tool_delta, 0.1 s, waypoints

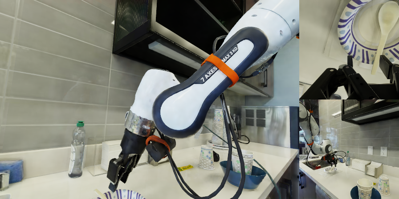R -77 213 446, -29 94 18, -41 4 -91, 45. Camera 289, -1 -8 100, 100 -7 0

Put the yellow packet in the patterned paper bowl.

R530411485494509478499
